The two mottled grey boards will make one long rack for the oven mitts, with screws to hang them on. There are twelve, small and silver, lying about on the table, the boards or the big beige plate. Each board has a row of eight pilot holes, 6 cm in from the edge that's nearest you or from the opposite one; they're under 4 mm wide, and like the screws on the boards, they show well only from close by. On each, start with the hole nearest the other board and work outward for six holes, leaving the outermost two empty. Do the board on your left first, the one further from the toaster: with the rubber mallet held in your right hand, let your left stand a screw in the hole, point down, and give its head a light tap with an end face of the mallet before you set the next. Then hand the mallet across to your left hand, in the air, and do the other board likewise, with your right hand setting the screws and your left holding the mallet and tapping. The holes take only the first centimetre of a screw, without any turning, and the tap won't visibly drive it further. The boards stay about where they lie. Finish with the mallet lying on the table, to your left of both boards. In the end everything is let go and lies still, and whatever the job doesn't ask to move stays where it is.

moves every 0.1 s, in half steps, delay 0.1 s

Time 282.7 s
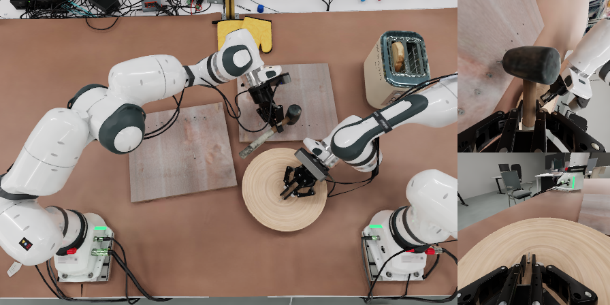C569 R539752305433551445439505579006e667642343 L536735360542559432543420457026e421655334

R506502496500498498494 L496568496
R506484496500498498494 L498500496
R506466496500498498494 L498446504
R506448496 L478438504504498504490
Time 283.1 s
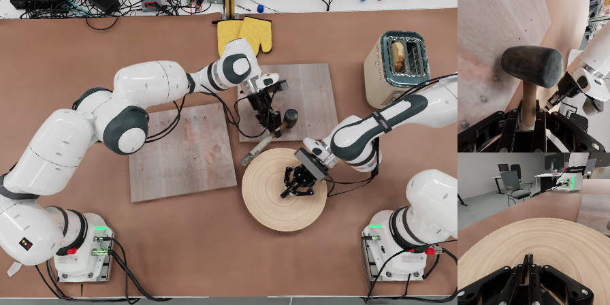C569 R539752305433551445439505579006e668642343 L537741359544558431541419457026e420656334

R506432496 L456436500504498504490
R514428496 L414444491502498506490
R524434494498500492494 L378454483500498508490
R532446512498506486494 L352464479500498506490
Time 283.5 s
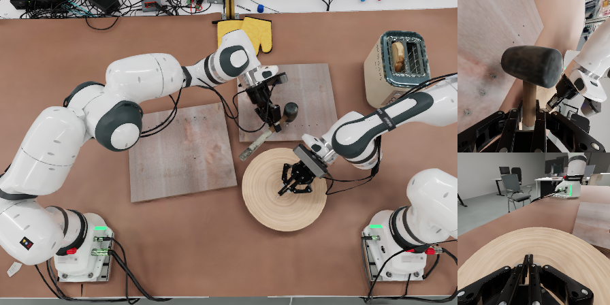C569 R536743306431548445439502579006e670640340 L532732361544559432540419456026e417648334

R536454530496512482494 L338472477500498506490
R537450570494526474494 L352482475502496506490
R539442602490536468494 L372490473502496506490
R545432632484548464494 L414496475504496506490
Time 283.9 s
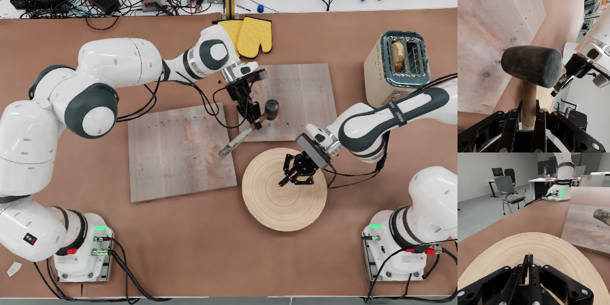C569 R536735316428550453448506585006e675634333 L513729361543558431540419458026e408635335

R551428650480554460494 L446498476504496506490
R559426657476560458494 L472500480506496504490
R563424655472564458494 L482500484506496504490
R567422643468568458494 L484500488506496504490
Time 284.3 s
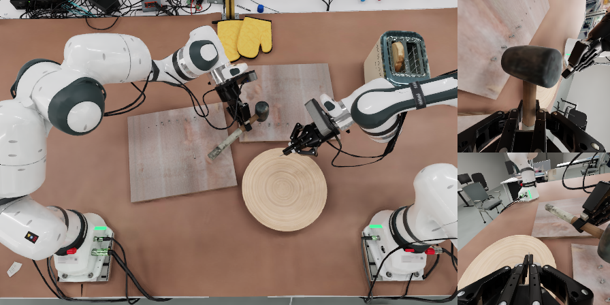C569 R541721343422556471479520596006e679622319 L509729359543558431541419458026e404629334

R571422635464572458494 L484498490504498504490
R573426621458578458494 L484496488
R573432611454580458494 L484500488
R571446593448584460494 L486506490
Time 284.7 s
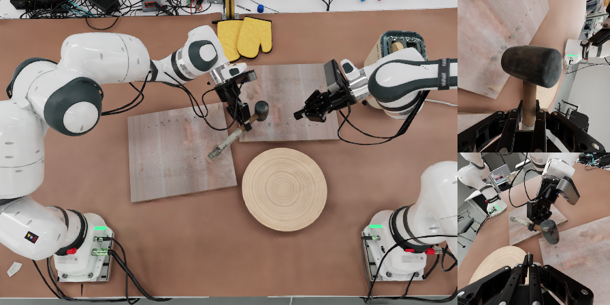C569 R549705367423563493521536591006e676610303 L508728359544560433542420457026e404627333

R567458579442586461494 L490510492
R557480561438590463494 L496510496
R550496548434592467494 L502506500
R538522532430592469494 L504502502
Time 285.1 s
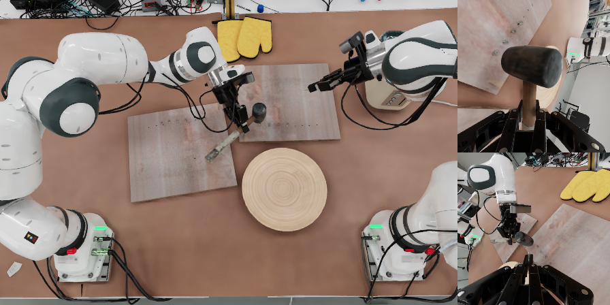C569 R559693381431572510561551561006e667599289 L506729357543560433543421457026e404625332

R530542520426594473494 L506500502
R518568508422594475494 L506500504
R512588500420594477494 L506500504
R504610488418592479494 L504500504
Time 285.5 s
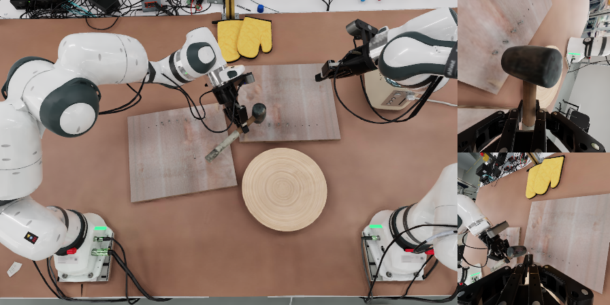C569 R563693387442580515581558508006e655593284 L506729357543560433543421457026e404625331

R498624482418592481494 L504500504
R492636472418590481494 L504500504
R490642466418588483494 L504500504
R486644460422580485494 L504500504
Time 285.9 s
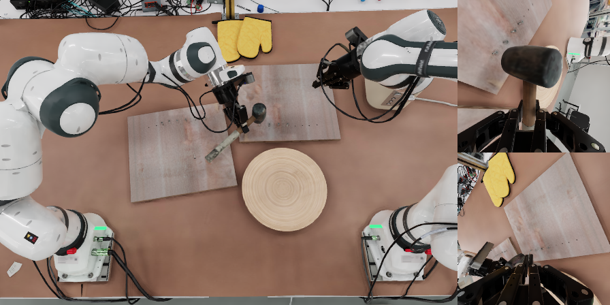C569 R563705386450586510574548452006e641591288 L506728358543560433543421456026e404625331

R484642458424576487494 L504502502
R480632454430568489494 L504502500
R478622454434562489494 L502504500
R476614452440554491494 L502504500
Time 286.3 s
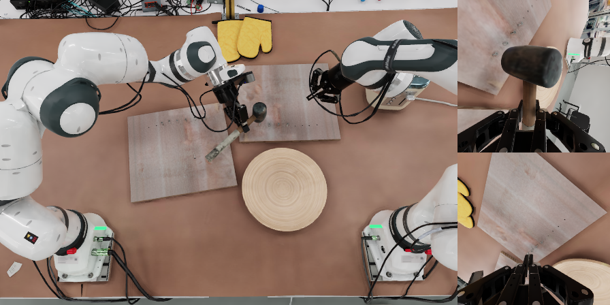C569 R561719382453588499551527418006e627591294 L507728358543560433543421456026e404625332

R478606454446548492494
R482604458454538494494
R486604460460532496494
R490604464470522496494e412534549 L498496496
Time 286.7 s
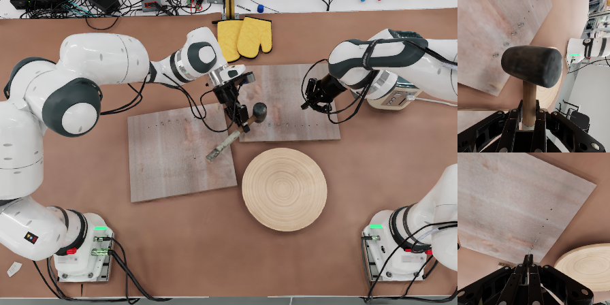C569 R558728379452587492534511407006e616593298 L507729358543560433543421457026e404626332

R492604468476514496494e418536549 L498496498
R494598470480508496494 L498498498
R498592474484506496494
R502582474486504498494
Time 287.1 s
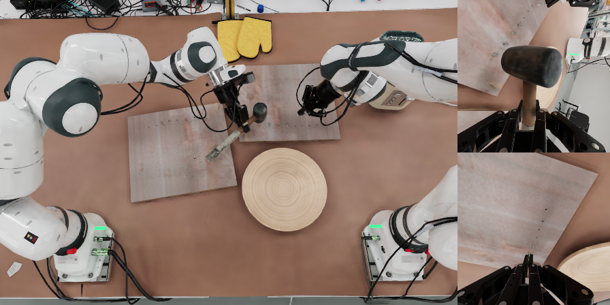C569 R557737379453588491529506405006e609595302 L507729358543560432543421457026e404626332

R500574472486502498494
R500562472486502498494
R500552470486502500494
R498546470486502500494
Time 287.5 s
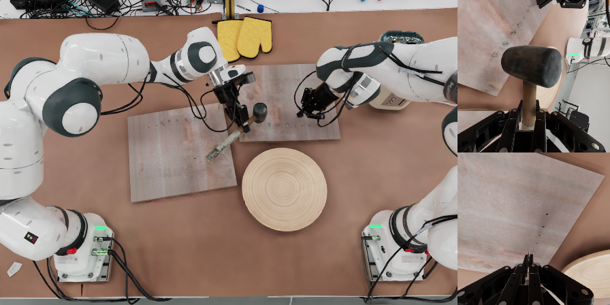C569 R557740379454588491529505404006e606597304 L507729358543560432543421457026e404626332

R498544468486502500494
R498544468486502500494
R500544466486502500494
R502542472488502500494
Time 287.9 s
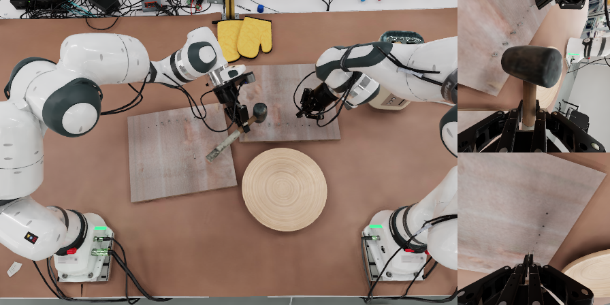C569 R557742378453587489529503404006e604598305 L507729358543560432543421457026e404626332

R506534480492502498494
R504520490
R500504498
R496492504
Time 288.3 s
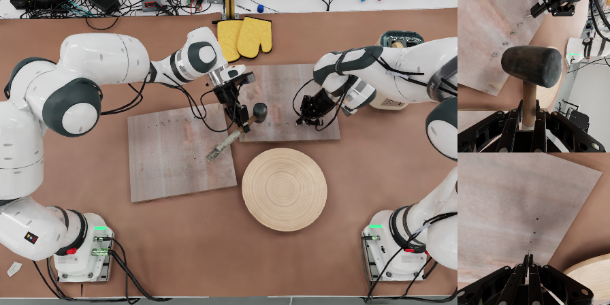C569 R558747375454588486528499404006e602600307 L507729358543560432543421457026e404626332

R494488504
R498490502
R500492498
R500492496
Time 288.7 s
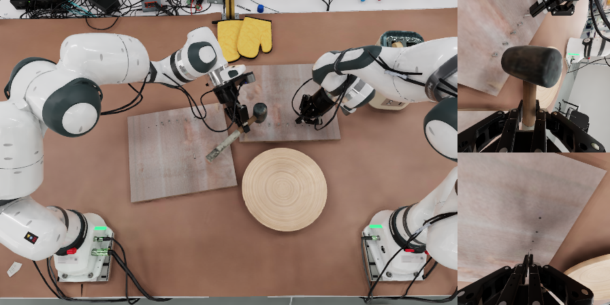C569 R557747376454588486528500404006e601600307 L507729358543560432543421457026e404626332

R502494496
R502494496
R502494496
R502494496
R502494494
R502496494
R502498494
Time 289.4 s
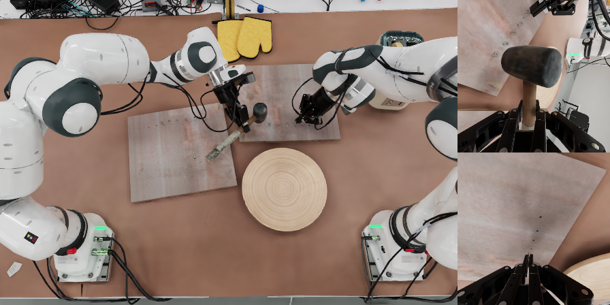C569 R557746376453587486528500404006e602600307 L507729358543560432543421457026e404626332

R502500496
hold
hold
hold
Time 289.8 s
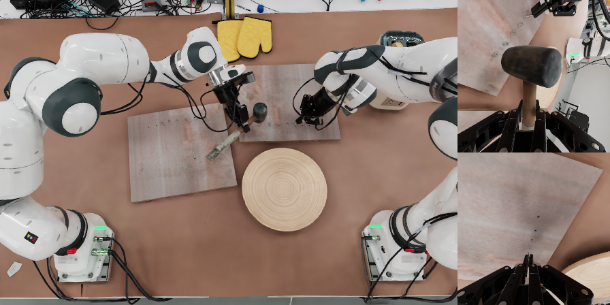C569 R557746375453587486528500404006e603599306 L507729358543560432543420457026e404626332

hold
R500500498486498496494
R500500496470498490494
R502502500472498490494
R504508514482500490494
R508522516492500490494
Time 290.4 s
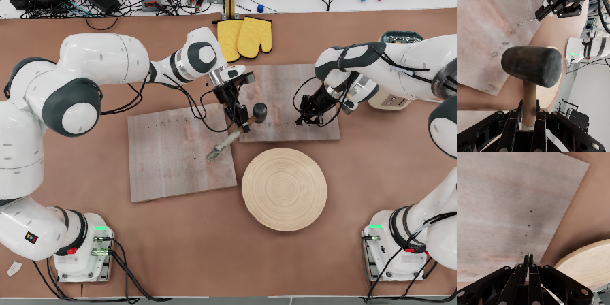C569 R556743373453585477528490405006e603599307 L507729358543560432543420457026e404626332

R510528512496498490494
R510528510496498490494
R508526510496498490494
R506524512496498492494
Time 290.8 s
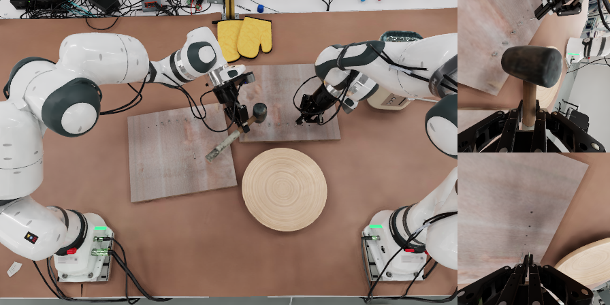C569 R557744373453585476527488405006e602600308 L507729358543560432543421457026e404626332

R504522512498498492494
R502516510498498494494
R502510506
hold
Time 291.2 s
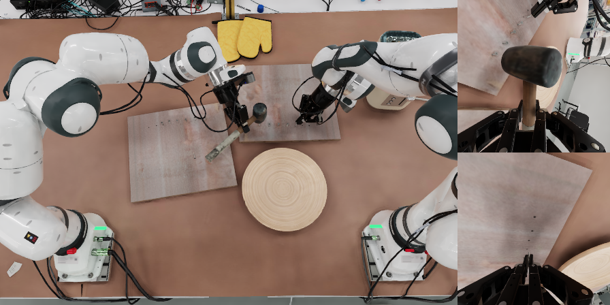C569 R558747375457587475528486405006e599602309 L507729358543560432543421457026e404626332

hold
R498496498
R498496498
R498496498
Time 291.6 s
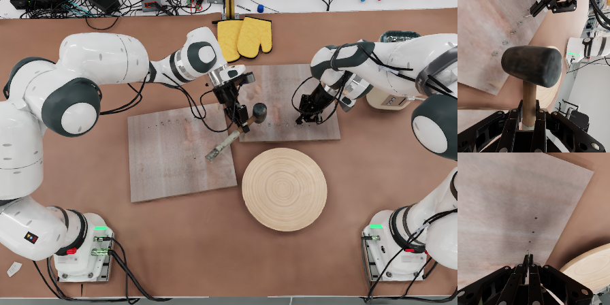C569 R558747375457587475528486405006e599602310 L507729358543560432543421457026e404626332

R500496498
R500496498
R500496498
R498496498
R498496498
R498496498
R500496498
R500496498
R500498496
R500498496
R500498496
R500500496
R500500496
R500500496
R500502496
R500502496
hold
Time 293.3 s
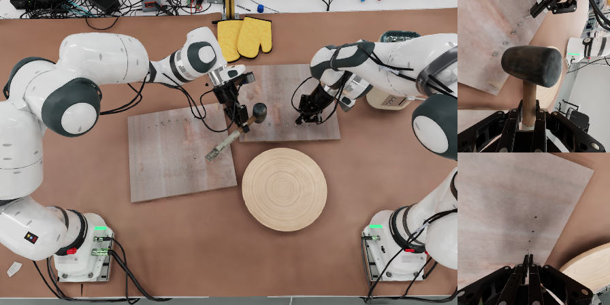C569 R557747375457587474528486405006e599602310 L507729358543560432543421457026e404626332

hold
R500502500
hold
hold
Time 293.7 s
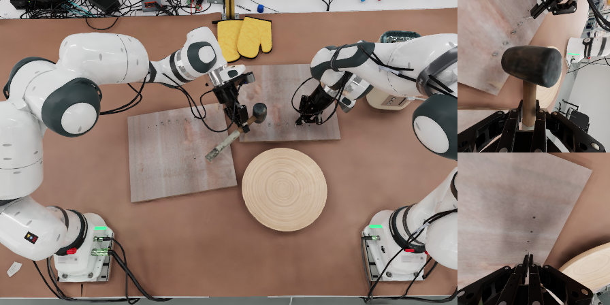C569 R558747374457587474528486405006e599602310 L507729358543560432543421457026e404626332

hold
R500504504
R500504504
R500504502
R498504502
R498504502
R498504502
R500504502
R502506502
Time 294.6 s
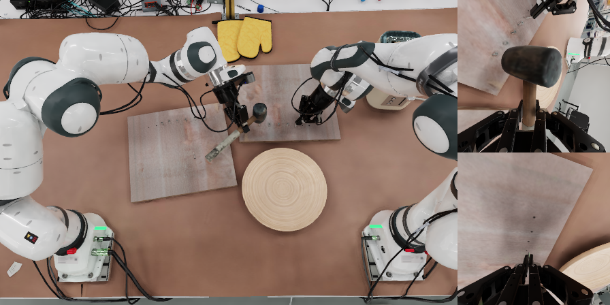C569 R557747374457586475527486405006e599602310 L507729358543560432543421457026e404626332

R502506502
R502506500
R502506502
R500508502
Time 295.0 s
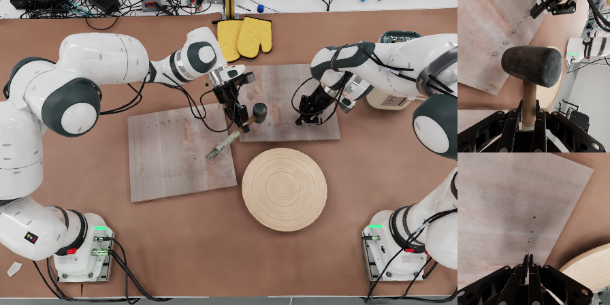C569 R557747374456586475528486405006e599602310 L507729358543560432543421457026e404626332

R500508502
R500508502
R502510502
R502512502
R502512502
R500512502
R500514502
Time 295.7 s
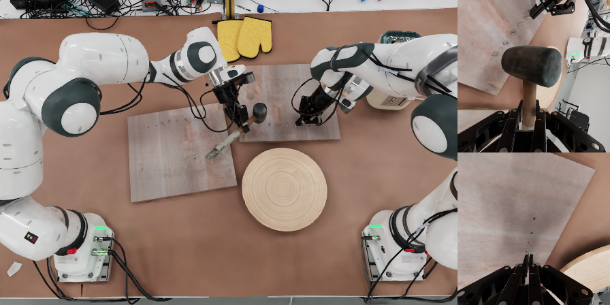C569 R557748374456586475528486405006e599603310 L507729358543560432543421457026e404626332

R500516502
R500520502
R500520502
R502520502
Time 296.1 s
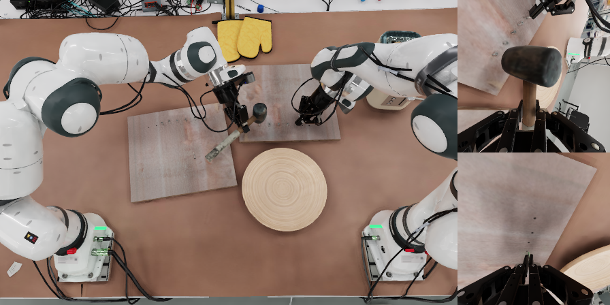C569 R557748374455586475528487405006e599603310 L507729358543560432543421457026e404626332

R502520502
R502520500
R502518500
R502518500
R502518500
R502518500
R502518500
R502518500
R502518500
R502518500
R502518500
R502508502
R504496502
R504490502
R504482502
R504478502
R504472502
R504474502
R504476500
R502476500
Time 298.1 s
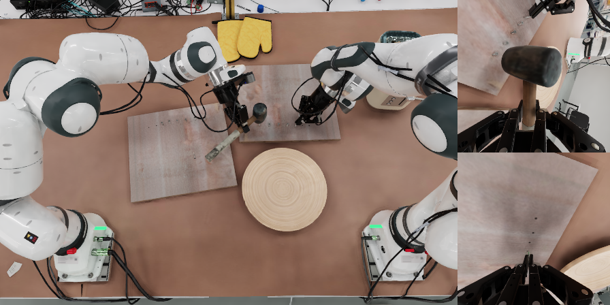C569 R557748375455586475528487405006e599603310 L507729358543560432543421457026e404626332

R502476498
R502476498
R502476498
R500476498
R498480496
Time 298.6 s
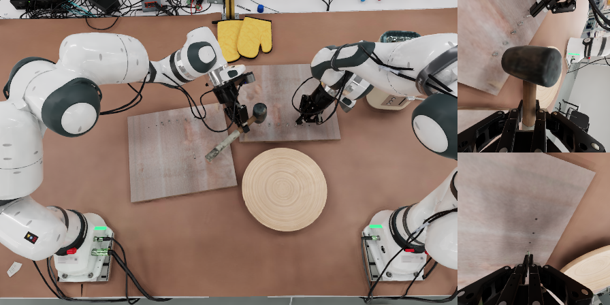C569 R558747375457587475528487405006e599602310 L507729358543560432543421457026e404626332

R498486494
R500494492
R502502492
R504506492
